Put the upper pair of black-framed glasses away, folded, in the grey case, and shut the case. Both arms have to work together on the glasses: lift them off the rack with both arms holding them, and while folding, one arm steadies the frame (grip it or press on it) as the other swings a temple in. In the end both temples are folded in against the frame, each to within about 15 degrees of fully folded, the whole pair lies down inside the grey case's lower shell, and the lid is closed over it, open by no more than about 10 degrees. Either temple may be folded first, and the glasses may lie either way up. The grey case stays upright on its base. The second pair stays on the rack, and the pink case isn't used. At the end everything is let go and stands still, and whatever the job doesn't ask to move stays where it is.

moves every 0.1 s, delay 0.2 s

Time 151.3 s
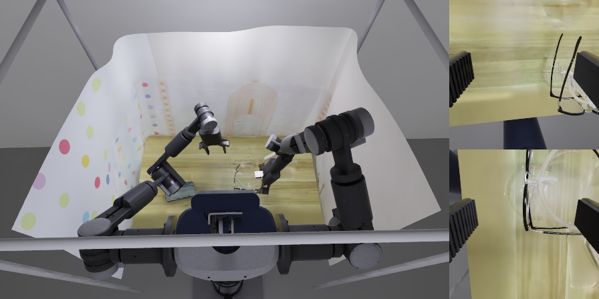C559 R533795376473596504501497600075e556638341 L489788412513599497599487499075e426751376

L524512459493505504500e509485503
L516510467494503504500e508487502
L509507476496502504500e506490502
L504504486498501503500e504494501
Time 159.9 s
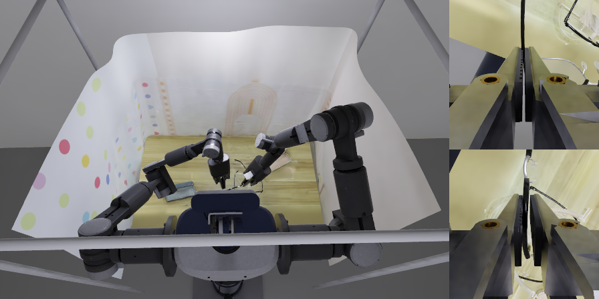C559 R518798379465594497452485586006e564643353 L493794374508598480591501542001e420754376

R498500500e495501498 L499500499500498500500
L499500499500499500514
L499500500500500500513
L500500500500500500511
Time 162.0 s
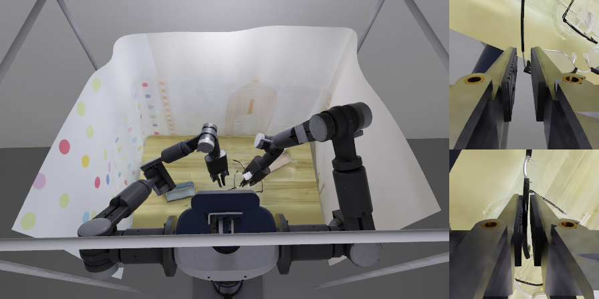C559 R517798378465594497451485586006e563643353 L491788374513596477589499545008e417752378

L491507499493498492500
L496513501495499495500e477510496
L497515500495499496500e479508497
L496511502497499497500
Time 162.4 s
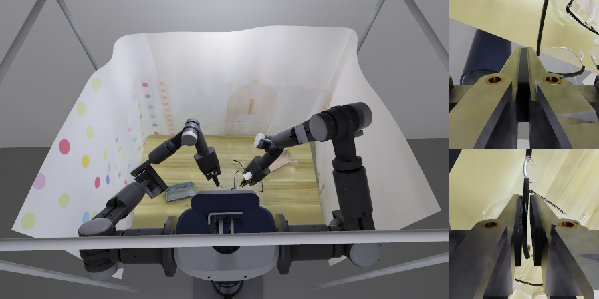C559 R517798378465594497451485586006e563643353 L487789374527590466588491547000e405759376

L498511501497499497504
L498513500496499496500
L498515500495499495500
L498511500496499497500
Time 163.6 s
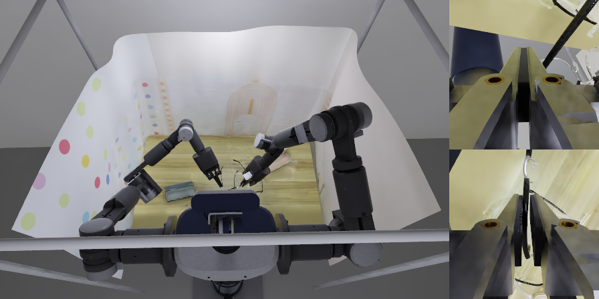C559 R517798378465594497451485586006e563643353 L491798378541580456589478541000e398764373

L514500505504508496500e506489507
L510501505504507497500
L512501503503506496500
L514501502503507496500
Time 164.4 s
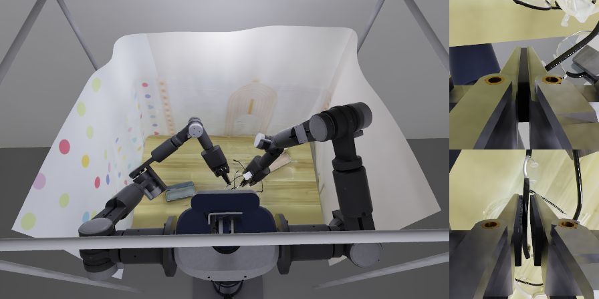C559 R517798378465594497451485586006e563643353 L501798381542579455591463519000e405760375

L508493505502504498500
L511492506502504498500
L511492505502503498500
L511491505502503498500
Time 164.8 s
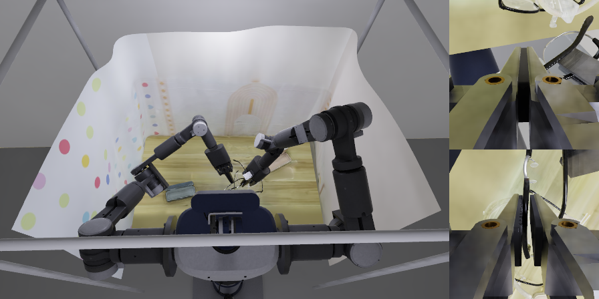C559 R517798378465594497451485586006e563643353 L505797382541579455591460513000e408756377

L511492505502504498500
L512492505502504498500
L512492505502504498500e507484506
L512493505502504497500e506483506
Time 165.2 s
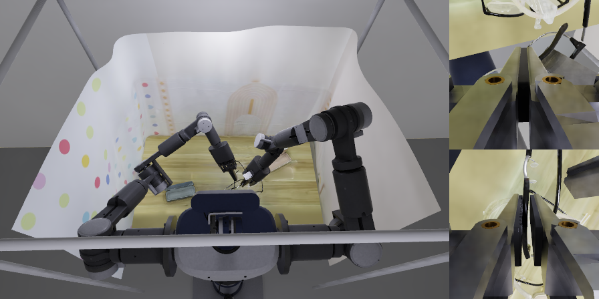C559 R517798378465594497451485586006e563643353 L509794385541580455590458506000e412752379

L511496507502503498500
L513497506502503498500
L514496505502504498500
L509497503
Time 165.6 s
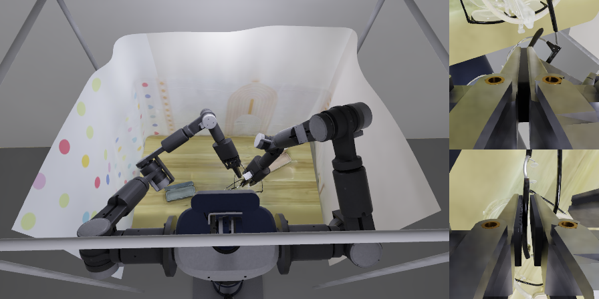C559 R517798378465594497451485586006e563643353 L515792387542579455588453500000e416747380

L509497503501502499500
L511497505502503498500
L514496505502504498500
L514496505502504498500
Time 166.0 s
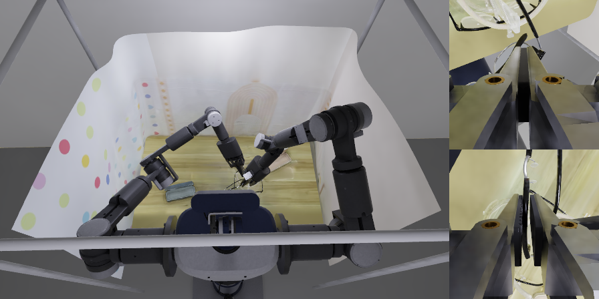C559 R517798378465594497451485586006e563643353 L518791388541579455588452495000e420744381

L509497503
L509500503501502498500
L512502504502504497500
L514501504503505497500e514485500
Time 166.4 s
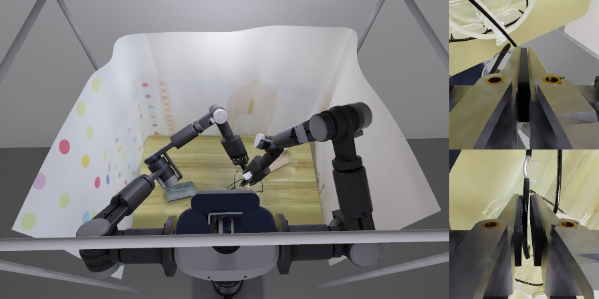C559 R517798378465594497451485586006e563643353 L523790390541579455586450490000e426740381

L514501503503506498500e514482500
L512502504503506498500
L511501504502504498500
L503507505502503499500
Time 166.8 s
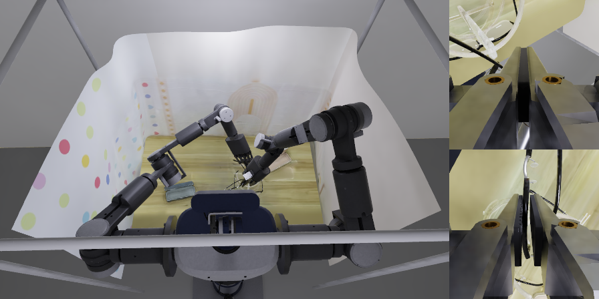C559 R517798378465594497451485586006e563643353 L528791392541579455582446481000e430735381

L498512505503504499500
L499514502503505498500
L499510501501503498500
L499510502501502498500
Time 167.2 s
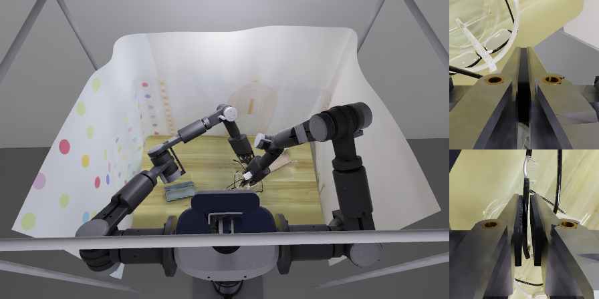C559 R517798378465594497451485586006e563643353 L530794394541580455579445474000e432729382

L499512502502504498500
L499514501502505498500
L499510502502502499500
L493503500502503499500e492512500
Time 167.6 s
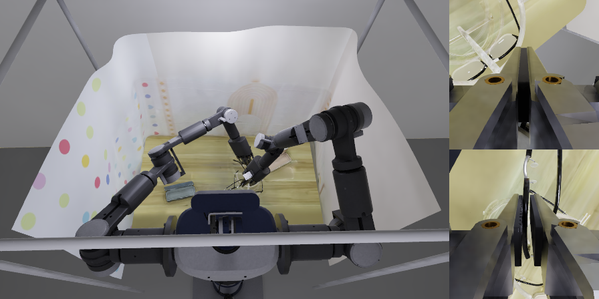C559 R517798378465594497451485586006e563643353 L530800394541579455575442467000e431730382

L487499498502505497500
L488498496502505496500
L485500498503505497500
L485499498503506497500e487523498
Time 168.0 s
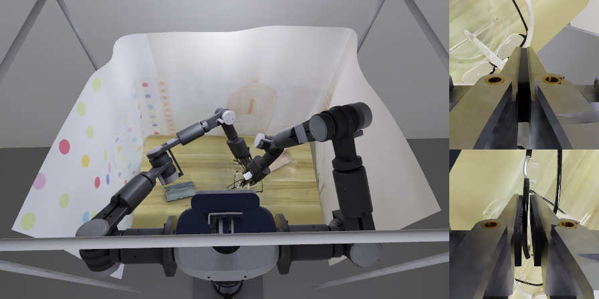C559 R517798378465594497451485586006e563643353 L527800394541580455572442462000e429733382

L488500499502504498500e494523495
L494498496501504496500
L489498496503507495500
L486498497504508495500
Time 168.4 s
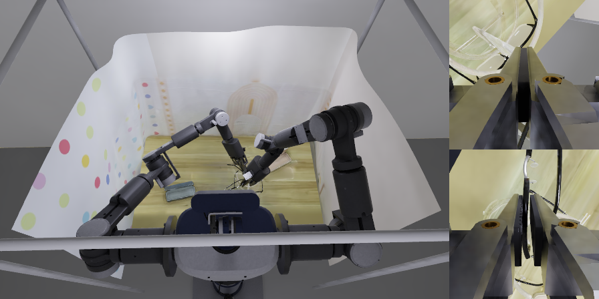C559 R517798378465594497451485586006e563643353 L522799393541580455566441454000e423739382

L486498498503507496500
L487499495503506497500e490515497
L488500493504507496500e489518496
L490500490503508495500
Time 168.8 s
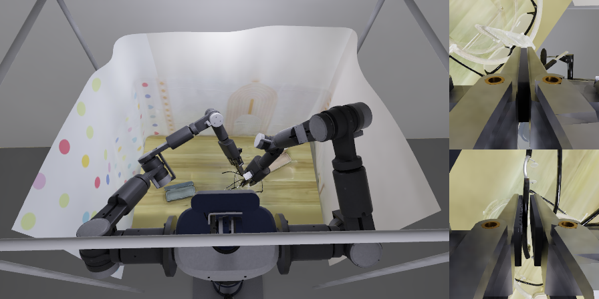C559 R517798378465594497451485586006e563643353 L517798391541580455557439444000e418742382

L488501492503507496500
L492500496502504498500
L494501494503505497500
L493501490505508495500
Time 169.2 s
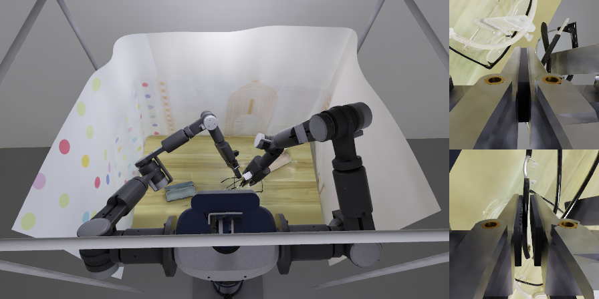C559 R517798378465594497451485586006e563643353 L513798388541579455547439436000e413748380

L491502488505509495500
L494501493503506497500
L497501496e501509496
L499500496e502509495
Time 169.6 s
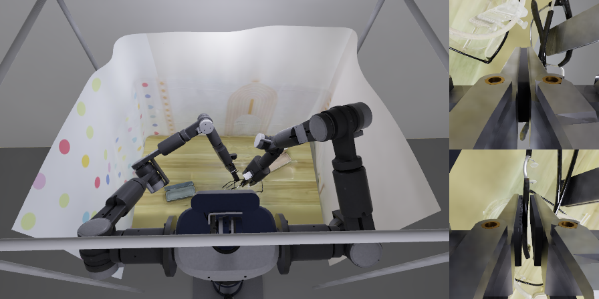C559 R517798378465594497451485586006e563643353 L510798385541579455536441428000e410751380

R499499501501496500500 L498496499494499499500
R498497502503492499500 L494492504490499498500
R497496502504492499500 L493492506490498498500
R497496502504492499500 L493491505490499498534
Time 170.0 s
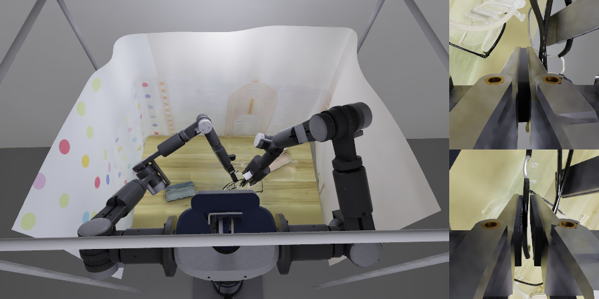C559 R517797379465594496447484583006e563643353 L508798384541577451535437430000e410753379

R497496502504491499500e489497490 L493492504489499498534
R497496502504492499500e488498489 L495492503490499498528
R498496503503493498500 L495493502491499497509e496490505
R498496502503493498500 L495494501492499497500e494490505
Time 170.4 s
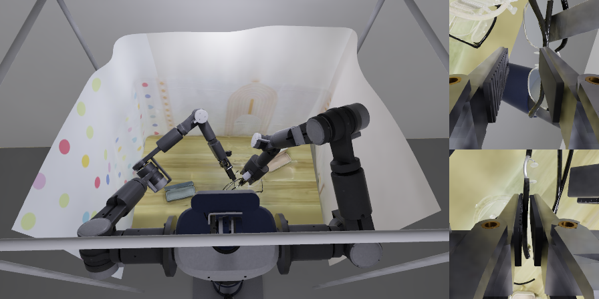C559 R516795379467594498436479574006e560642350 L505794385545566440533425443033e410750380

R498497502504494499500 L492497503493499498500
R498498501503495499500 L495496501493499498500
R498498501502495499500 L496495500494499498500
R498497501502495499500 L497495500495500498500
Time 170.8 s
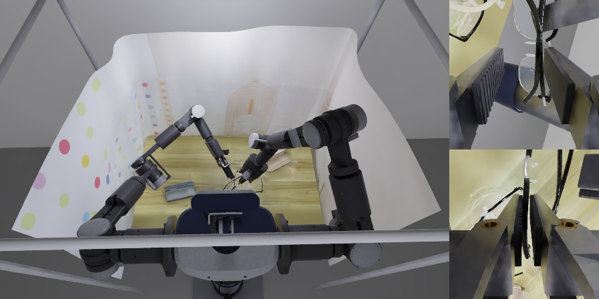C559 R515794381469595499430478568006e557641347 L503792385548558434531419451033e410748381

R498497501502496499500 L497497500495500498500
R498498501502496500500 L498497500495500498500
R498499501502496500500 L498497500496500498500e498493503
R499498501501497499500e493500494 L498497500497500498500e497493503
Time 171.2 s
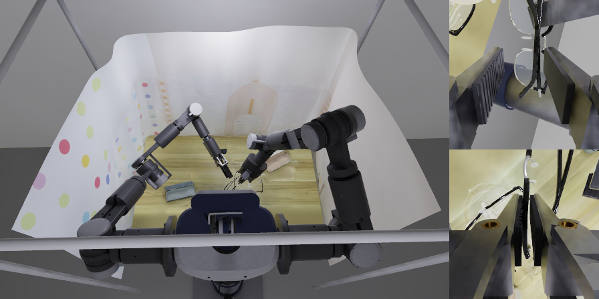C559 R515793381470595500425477562006e556641345 L501791385550551430528414457033e410747381

R499499500501497499500e492500494 L496499501498500499500
R500499501 L498498500497500499500
R499499501501498500500 L498498500497500499500
R499499501501497500500 L499498500498500499500
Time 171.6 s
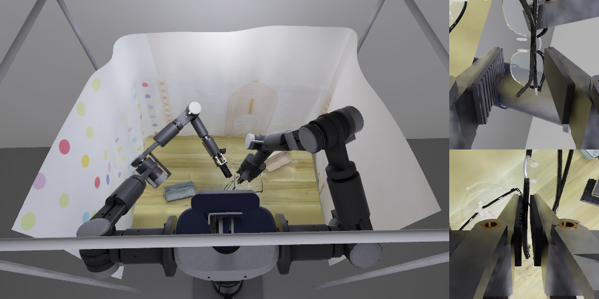C559 R514793381471596500422476558006e554640344 L501789385551546427526411461033e410746382

R499499500 L499498500498500498500
R499499500501498500500 L498498500498500498500
R499499501501498499500e494500495 L498498500497500499500
R499498501501498499500e494500494 L499498499497500499500
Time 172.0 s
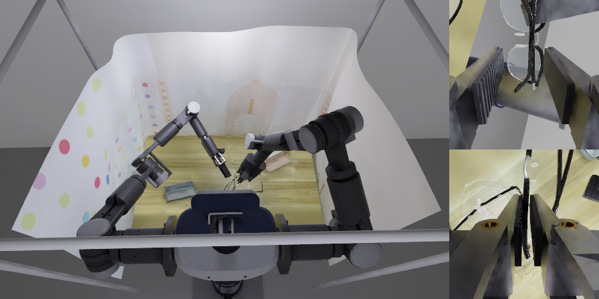C559 R514792381471596501421475555006e554640343 L500789385552543426524410464033e411745382

R499499501501497500500 L499498499498500499500e497496502
R499499501501498500500 L498499499498500498500e497496502
R499499500501498500500 L497500500
R499499500 L498499500498500499500
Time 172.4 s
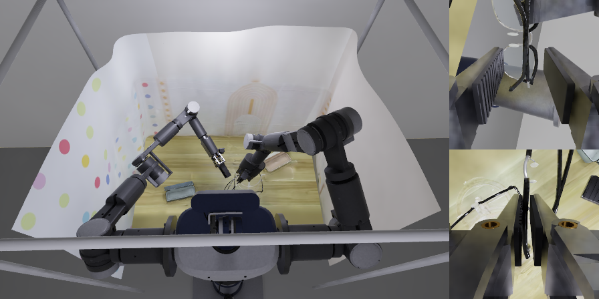C559 R513792381472596501418475552006e553640342 L499787384552539424521408468033e411744382

R499499500501499500500e496500496 L498499500
Re495500496
hold
hold
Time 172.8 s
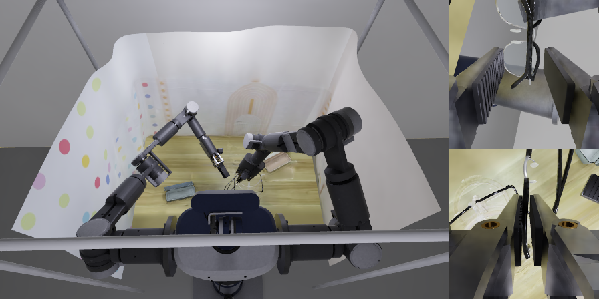C559 R512791381471596502417474550006e552640341 L498788384553537423521407470033e411744382

hold
L503500497498500498493
L505501493497500497493
L505501492497500498485
L504501493498500498489
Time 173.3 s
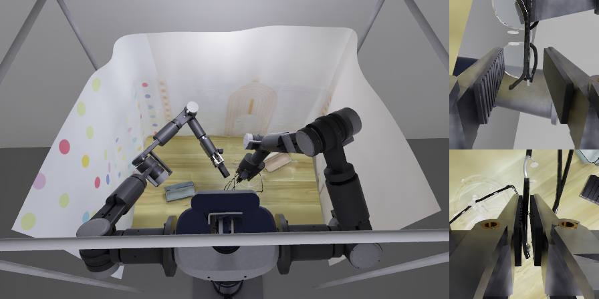C559 R512791381471596502417474550006e552640341 L499787384553535423519406471029e412744382

L504501494498500498493
L503502494498501498500
L503502495
L503500496499500499500
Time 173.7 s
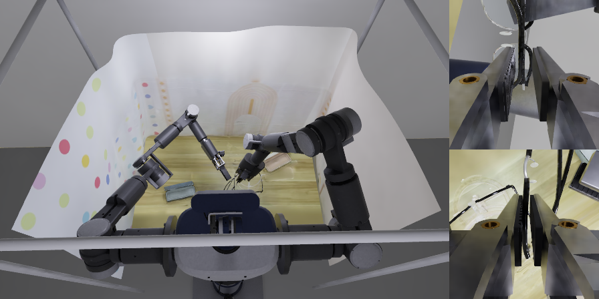C559 R512791381471596502417474550006e552640341 L501787381554531422516405474014e412747381

L502501497
L502502497e497499501
L502501497e496498502
L500503497
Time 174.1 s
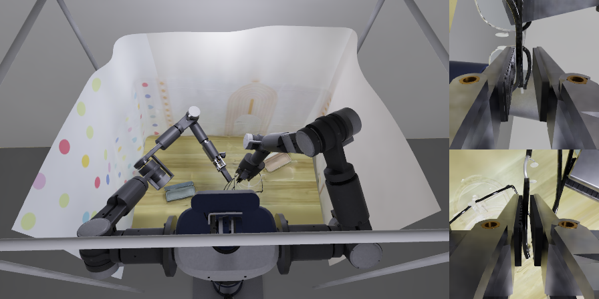C559 R512791381471596502417474550006e552640341 L502788379554529421514404475014e412748380

L501502497
L501501498
L501501498
L501501498
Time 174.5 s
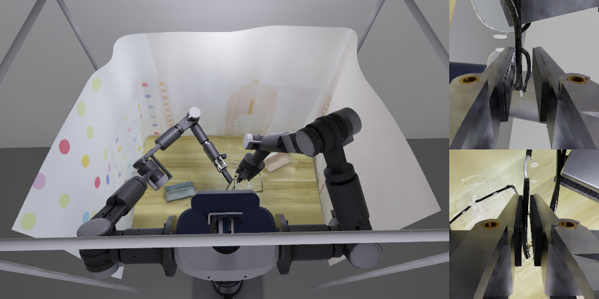C559 R512791381471596502417474550006e552640341 L503788378554529421514404475014e411748380

L501501498
L501501498
L501501498
L501501498
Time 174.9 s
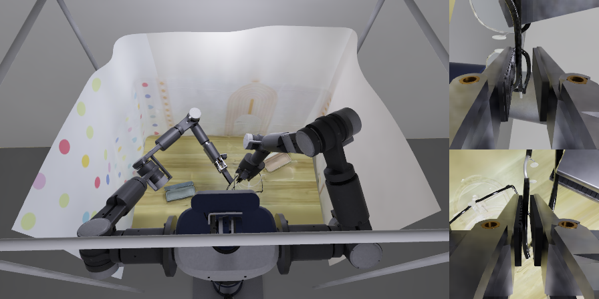C559 R512791381471596502417474550006e552640341 L503788378554529421514404475014e411749380

L501501498500500500496
L501501498
L501502498
L501501498
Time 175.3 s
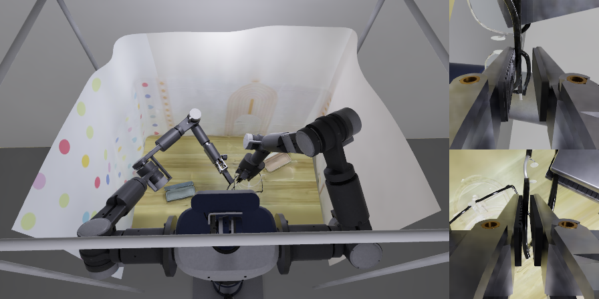C559 R512791381471596502417474550006e552640341 L504788377554529421514404475013e411750380

L501500498
L500501499500500500495
L500501500500500500495
L500500500500500500494
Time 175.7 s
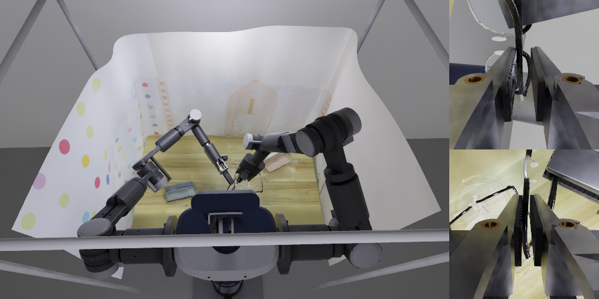C559 R513791381471596502417474549006e552640341 L504789376554529421514404475010e410750380

hold
hold
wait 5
R501500500500500499514
R501500500500500499506
